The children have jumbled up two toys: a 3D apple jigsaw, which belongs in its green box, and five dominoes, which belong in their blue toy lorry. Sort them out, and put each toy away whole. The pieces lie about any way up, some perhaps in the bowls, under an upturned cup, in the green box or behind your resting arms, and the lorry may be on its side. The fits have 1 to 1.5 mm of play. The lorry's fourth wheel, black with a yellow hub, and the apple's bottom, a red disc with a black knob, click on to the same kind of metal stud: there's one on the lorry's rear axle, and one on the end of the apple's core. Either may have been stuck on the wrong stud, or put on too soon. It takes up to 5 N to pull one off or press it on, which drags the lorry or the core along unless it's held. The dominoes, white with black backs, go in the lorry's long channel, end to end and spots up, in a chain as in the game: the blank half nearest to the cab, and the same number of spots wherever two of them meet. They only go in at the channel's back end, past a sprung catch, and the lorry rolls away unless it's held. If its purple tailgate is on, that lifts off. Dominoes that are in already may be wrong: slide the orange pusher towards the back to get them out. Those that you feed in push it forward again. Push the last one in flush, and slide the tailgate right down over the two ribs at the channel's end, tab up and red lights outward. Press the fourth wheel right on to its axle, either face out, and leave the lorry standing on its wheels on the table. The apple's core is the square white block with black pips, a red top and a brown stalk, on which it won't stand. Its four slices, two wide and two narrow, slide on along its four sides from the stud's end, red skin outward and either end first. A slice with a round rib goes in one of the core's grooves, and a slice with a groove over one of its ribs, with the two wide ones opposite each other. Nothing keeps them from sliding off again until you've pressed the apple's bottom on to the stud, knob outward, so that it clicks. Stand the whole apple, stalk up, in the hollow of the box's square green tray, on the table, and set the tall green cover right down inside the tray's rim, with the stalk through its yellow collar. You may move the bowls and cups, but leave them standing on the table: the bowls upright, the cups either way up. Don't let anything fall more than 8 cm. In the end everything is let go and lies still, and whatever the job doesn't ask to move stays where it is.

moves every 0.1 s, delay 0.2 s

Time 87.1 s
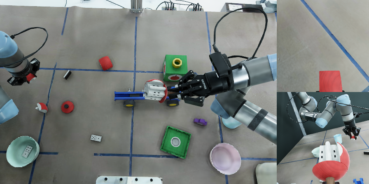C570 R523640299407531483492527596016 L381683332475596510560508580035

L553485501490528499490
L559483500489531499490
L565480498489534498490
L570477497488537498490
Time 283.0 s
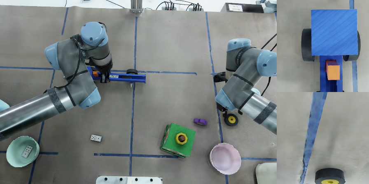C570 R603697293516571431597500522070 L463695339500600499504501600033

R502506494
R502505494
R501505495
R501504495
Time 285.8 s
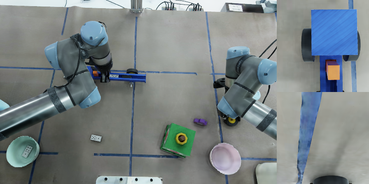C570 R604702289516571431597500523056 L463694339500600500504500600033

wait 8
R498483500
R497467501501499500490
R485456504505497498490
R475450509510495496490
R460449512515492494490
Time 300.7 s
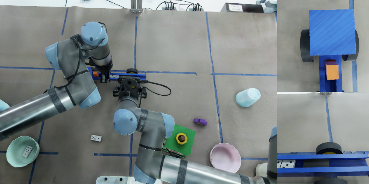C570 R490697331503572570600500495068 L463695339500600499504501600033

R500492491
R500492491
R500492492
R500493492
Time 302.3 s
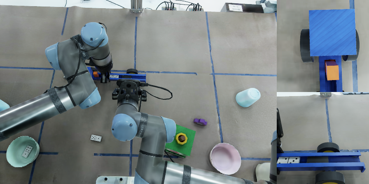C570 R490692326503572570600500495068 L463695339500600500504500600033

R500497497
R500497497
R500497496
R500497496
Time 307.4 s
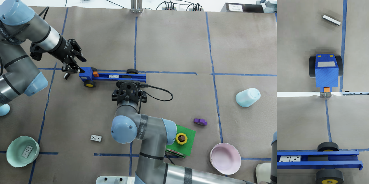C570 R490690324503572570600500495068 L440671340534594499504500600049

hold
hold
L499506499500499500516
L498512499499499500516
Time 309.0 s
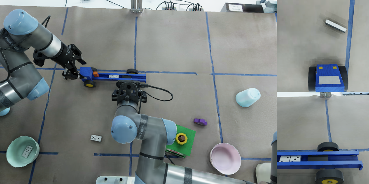C570 R490690324503572570600500495068 L438681340534594498502501600065

L504509499
L504508499
L504507499
L504506499
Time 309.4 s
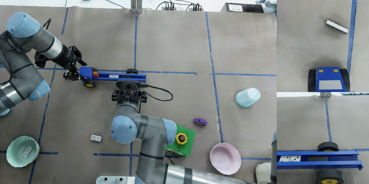C570 R490690324503572570600500495068 L438683340534594498502501600065

L504506499
L504505500
L504505500
L503505500
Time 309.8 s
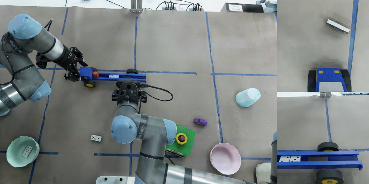C570 R490690324503572570600500495068 L439685340534594498502501600065

L503505499
L503505499
L503504499
L503504499
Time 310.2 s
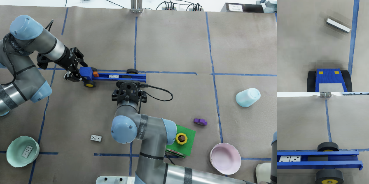C570 R490690324503572570600500495068 L439686340534594498502501600065

L503504500
L503504500
L504504500
L504504499
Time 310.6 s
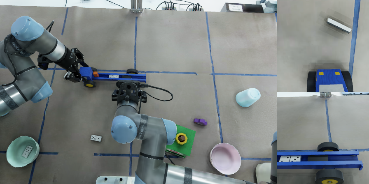C570 R490690324503572570600500495068 L439687340534594498502501600065

L503503499
L503502499
L502501499
L502501500
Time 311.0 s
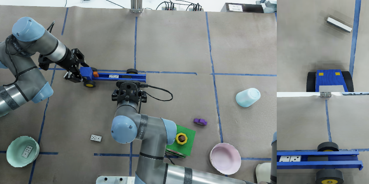C570 R490690324503572570600500495068 L440688340534594498502501600065

L502500500499500500460
L502500500499500500460
L501500500499500500460
hold
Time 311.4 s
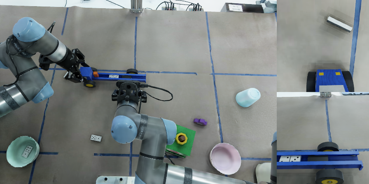C570 R490690324503572570600500495068 L440688340534594498502501600065

L499500500500500500460
L499500500500500500460
L499500500500500500460
L499500500500500500460
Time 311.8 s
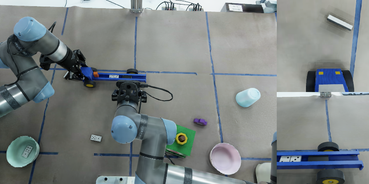C570 R490690324503572570600500495068 L440688339534594498502502600047

hold
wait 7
R499485501500500500460
R498470501500499500460
R489461505498495499460
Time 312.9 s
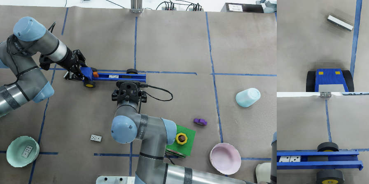C570 R490690324503572570600500495068 L440688339534594497502502600047

R482457509495491498490
R471457515493486497470
R463457520491482496484
R469468516492485497500
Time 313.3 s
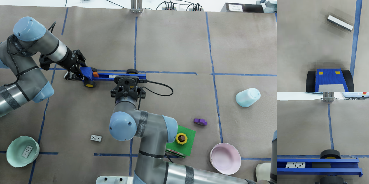C570 R488682325501573569600500498035 L440688339534594497502502600047

R477478512494489498500
R487487507497493499500
R494495503498497499500
R497498501
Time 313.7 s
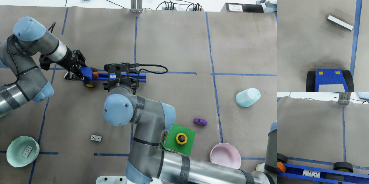C570 R481674329495577564599498511026 L440688339534594497502502600047

hold
hold
hold
hold
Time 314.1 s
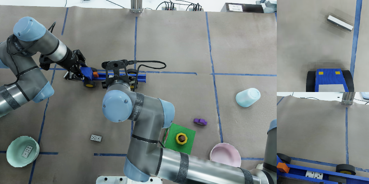C570 R479672330494578563599497513026 L440688339534594497502502600047

hold
R500502501500499500500
R496505502498496500500
R492509504496491499500
R486515507493485498500
R479518509491479497500
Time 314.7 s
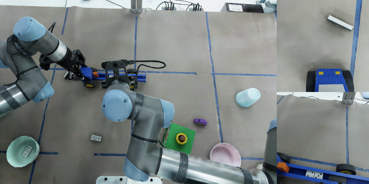C570 R479673330494578562599497514026 L440688339534594497502502600047

R474521511490472496500
R470522513489466496500
R467520513489460497500
R466517514490455499500
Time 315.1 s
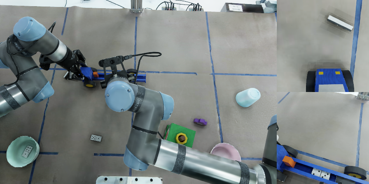C570 R475677332487583555595496530026 L440688339534594497502502600047

R467512513492451500500
R469506513494449502500
R473500511496447504500
R478494510499447506500
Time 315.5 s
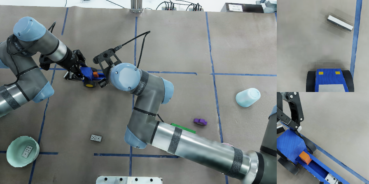C570 R467682335471587539579499561026 L440688339534594497502502600047

R483489508501448507500
R489485506503450509500
R494483504504455509500
R498483502504460509500
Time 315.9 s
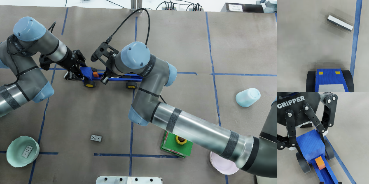C570 R461682338454587521546503589026 L440688339534594497502502600047

R500484501504468508500
R501488501504476506500
R501491500503485504500
R501495500502491502500
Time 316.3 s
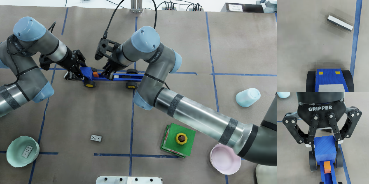C570 R460678339444583506513502599026 L440688339534594497502502600047

R500497500501496501500
R500498500
hold
hold
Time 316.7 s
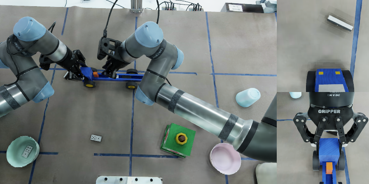C570 R461677339442581502503500600026 L440688339534594497502502600047

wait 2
R495503500
R490506500
R486509500500500501500
R483512499
R483513498
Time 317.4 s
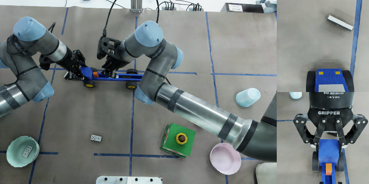C570 R460677339441581502503500600026 L440688339534594497502502600047

R483512498
R485511498
R486510498
R487510498
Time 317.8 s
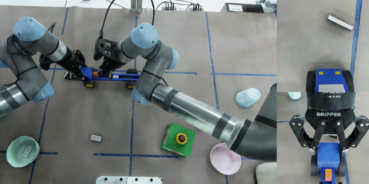C570 R456679340441581502503500600026 L440688339534594497502502600047

R490508498
R492508498
R493508498
R493508498
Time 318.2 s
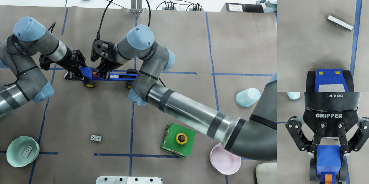C570 R453681340441581502503500600026 L440688339534594497502502600047

R494508498
R494508497
R495508497
R495507497
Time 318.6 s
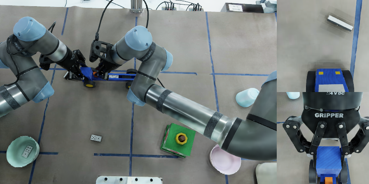C570 R452683340441581502503500600026 L440688339534594497502502600047

R495507498
R496506498
R496506498500500501500
R496505498
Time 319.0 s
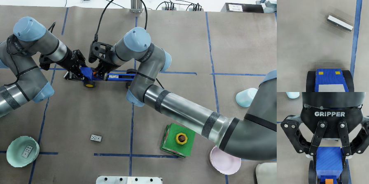C570 R451684340441581502503500600026 L440688339534594497502502600047

R496505498
R496505497
R496505497
R497505497
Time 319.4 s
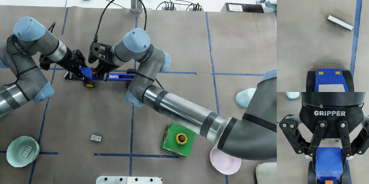C570 R450685340440580502503500600026 L440688339534594497502502600047

R497505498
R497505498
R497505498
R497505498
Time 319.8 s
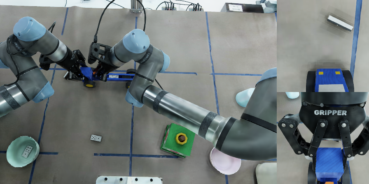C570 R449685340440580502503500600026 L440688339534594497502502600047

R497504498
R498504498
R498503497
R499503497
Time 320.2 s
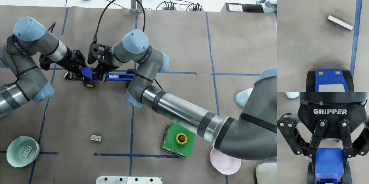C570 R449686340440580502503500600026 L440688339534594497502502600047

R499502497
R499502498
R499501498
R500501499499500500475
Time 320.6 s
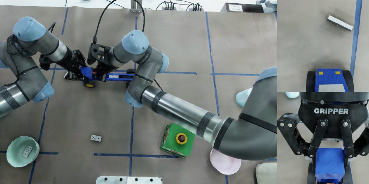C570 R449687340440580502503500600026 L440688339534594497502502600047

R500500500499500500475
R500500500500500500475
hold
R500499500500500500487
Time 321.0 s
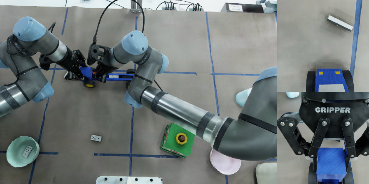C570 R448687339440580502503500600020 L440688339534594497503502600047

R500499500500500500487
R500499500500500500487
hold
hold
hold
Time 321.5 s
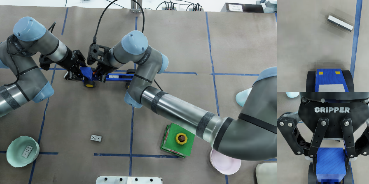C570 R449687339440580502503500600014 L440688339534594497503502600047

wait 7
R506499500
R512500500
R518500500
R521500500
R524500500
R525500500
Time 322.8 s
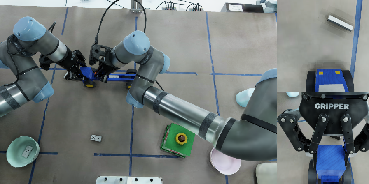C570 R451687339440580502503500600014 L440688339534594497503502600047

R523500500
R523500500
R523500500
R524500500
